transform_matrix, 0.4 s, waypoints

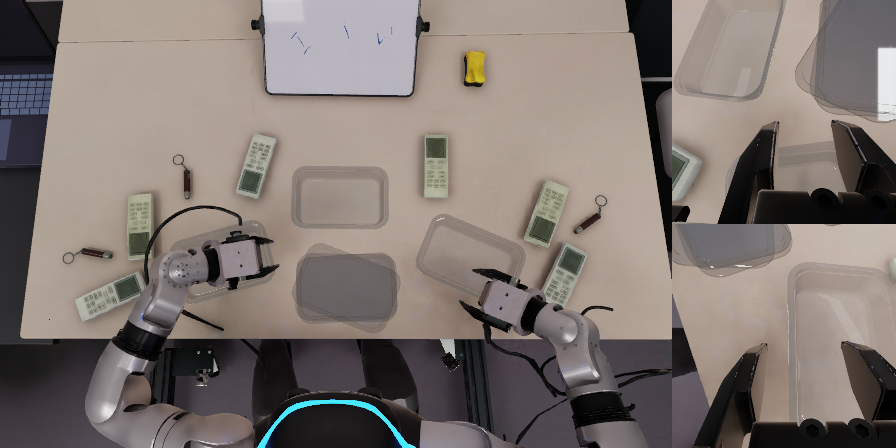R 203 -222 65, 41 59 -70, 89 -41 17, 49. L 267 109 70, 22 -71 -67, -98 -14 -17, 36. Camera 153 -13 846, 21 1 -98, -2 -100 -2
right matrix: 0.183 0.895 0.408 0.203 0.693 -0.411 0.592 -0.222 0.697 0.175 -0.695 0.065; gripper: 0.049
left matrix: -0.033 -0.975 0.218 0.267 -0.687 -0.136 -0.714 0.109 0.726 -0.173 -0.665 0.070; gripper: 0.036

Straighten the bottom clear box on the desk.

right matrix: 0.188 0.892 0.412 0.203 0.687 -0.419 0.593 -0.222 0.702 0.171 -0.692 0.065; gripper: 0.050
left matrix: -0.142 -0.987 0.076 0.322 -0.703 0.046 -0.710 0.004 0.697 -0.154 -0.700 0.057
